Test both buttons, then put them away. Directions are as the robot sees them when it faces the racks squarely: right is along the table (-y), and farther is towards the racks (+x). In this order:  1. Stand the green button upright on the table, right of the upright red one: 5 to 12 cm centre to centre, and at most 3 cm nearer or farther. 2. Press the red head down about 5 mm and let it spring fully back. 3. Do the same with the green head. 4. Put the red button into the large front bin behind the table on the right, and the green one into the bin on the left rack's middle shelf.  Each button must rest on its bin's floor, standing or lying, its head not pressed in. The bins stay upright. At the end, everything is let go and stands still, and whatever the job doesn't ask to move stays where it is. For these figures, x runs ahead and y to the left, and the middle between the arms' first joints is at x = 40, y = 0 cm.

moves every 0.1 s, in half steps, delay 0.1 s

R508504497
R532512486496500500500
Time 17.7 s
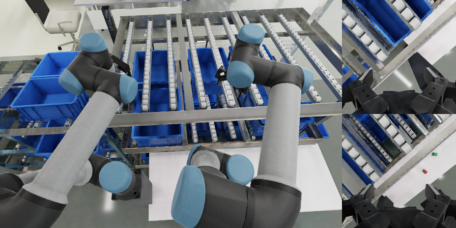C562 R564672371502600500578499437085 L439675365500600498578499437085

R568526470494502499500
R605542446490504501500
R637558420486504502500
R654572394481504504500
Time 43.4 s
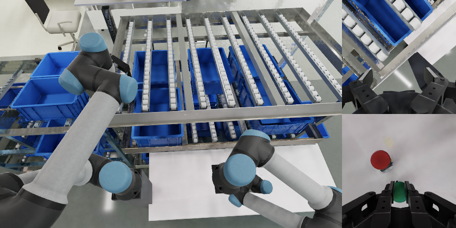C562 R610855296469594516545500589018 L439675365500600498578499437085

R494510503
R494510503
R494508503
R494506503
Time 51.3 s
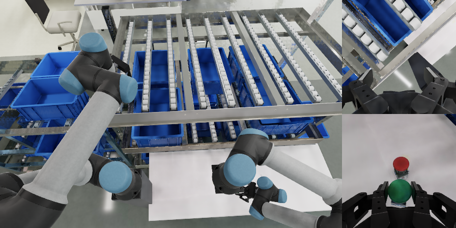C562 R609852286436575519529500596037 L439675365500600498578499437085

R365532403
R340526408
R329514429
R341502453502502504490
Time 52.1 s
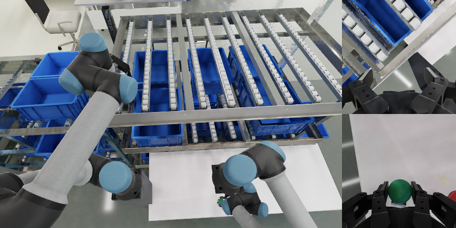C562 R581856269437575519529500596037 L439675365500600498578499437085

R483500506
R491500505
R493500505
R495500505
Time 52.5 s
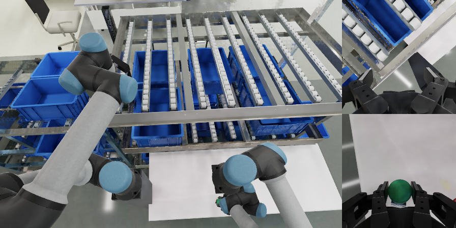C562 R578856269436574520529500596037 L439675365500600498578499437085

R498500504
hold
hold
hold
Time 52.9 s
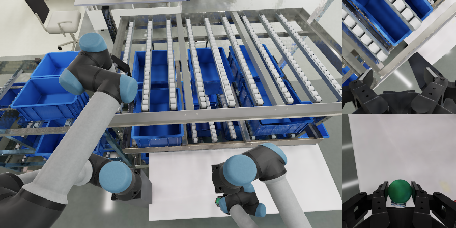C562 R577856270436574520529500596037 L439675365500600498578499437085

hold
R502512500
R502524500
R502534500
R502534498
R502530498
R502526498
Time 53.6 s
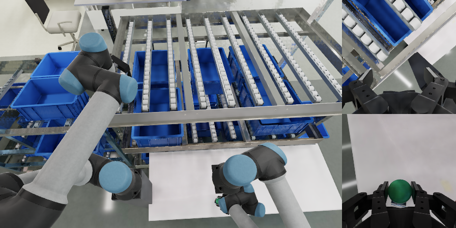C562 R577859270436574520530499596037 L439675365500600498578499437085

R502520498
R502516498
R502512496498500498527
R502508496498500498527
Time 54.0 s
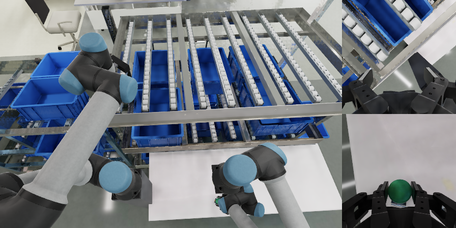C562 R577861270436574520530499596037 L439675365500600498578499437085

R502506496498500498527
R502504496498500500527
R502504496500500500522
R502504496500500500507
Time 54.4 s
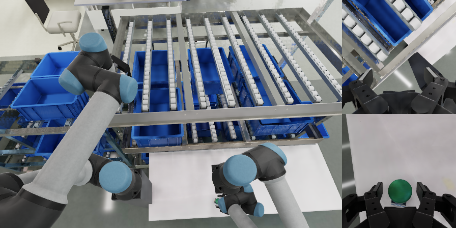C562 R577861270436574520529500596060 L439675365500600498578499437085

R502490498
R502478498
R500464498
R500456498
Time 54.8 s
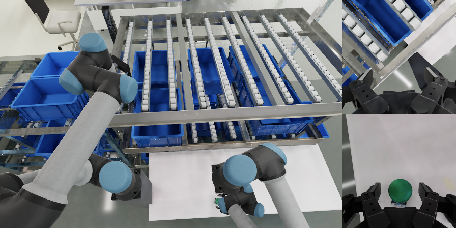C562 R577861270436574520530500596064 L439675365500600498578499437085

R500450498
R500448498
R500454498
R500466498
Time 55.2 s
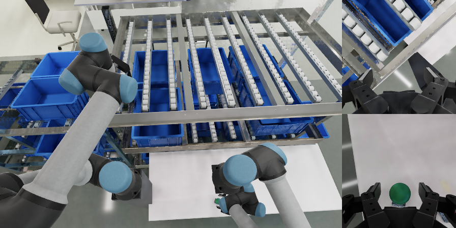C562 R577856270436574520529500596064 L439675365500600498578499437085

R500476498
R500486498
R500490498
R500494496
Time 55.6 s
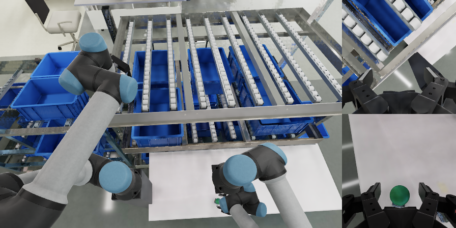C562 R577853270436574520529500596064 L439675365500600498578499437085

R500494496
R500496496
R500496498
hold
hold
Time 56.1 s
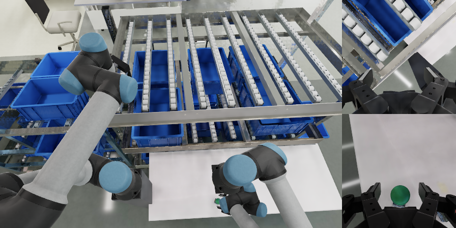C562 R577852270436574520529500596064 L439675365500600498578499437085

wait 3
R511502507498504498500
R535506526493512491500
R568508557488522482500
R598508588487532476500
R615504615487540472500
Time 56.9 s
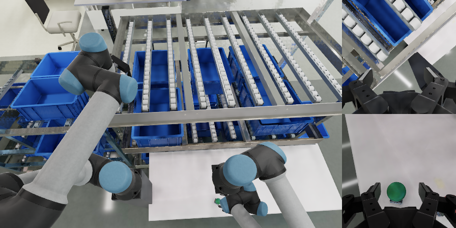C562 R581853273439577521534501594064 L439675365500600498578499437085

R614498625491542475500
R593494610494536479500
R563494580498526486500
R538494551501516492500
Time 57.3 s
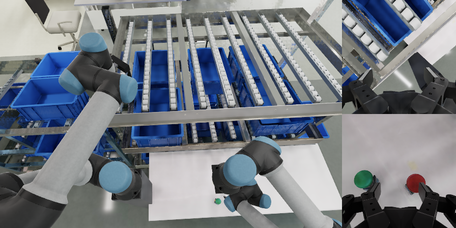C562 R594853286451584526548501587064 L439675365500600498578499437085

R519496528500508496500
R510498515
R505500509
R502500504
